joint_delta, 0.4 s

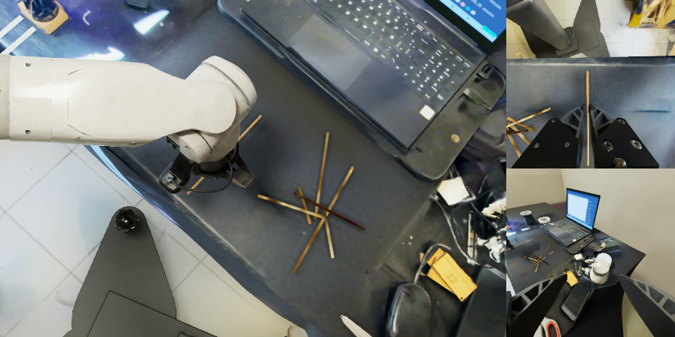R joints -132 -62 167 -130 18 50 76, 250 -417 250, 76 26 -60, 35 -94 3, 82. L joints 6 -44 15 -110 31 -43 -64, 354 113 45, 3 -2 -100, 38 92 0, 2. Camera 138 50 862, 27 1 -96, 32 -94 8

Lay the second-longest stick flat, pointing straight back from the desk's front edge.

L530559503557594417590498
